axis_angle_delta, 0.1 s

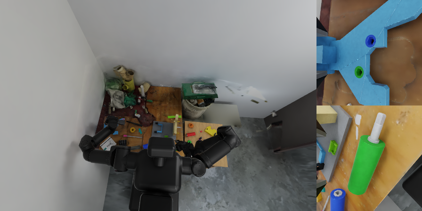R 218 -125 118, 32 54 -78, -68 70 21, 64. L 341 534 80, -3 46 -89, -99 -15 -5, 52. Camera -85 14 1424, 47 2 -88, 9 -100 2

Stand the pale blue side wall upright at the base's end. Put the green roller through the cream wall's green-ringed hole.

right position: -0.4 0.5 -0.4; rotation: -0.46 -0.21 0.87 9.9; gripper: 6.4
left position: 0.0 0.0 0.0; rotation: -0.14 0.36 0.92 0.1; gripper: 5.2
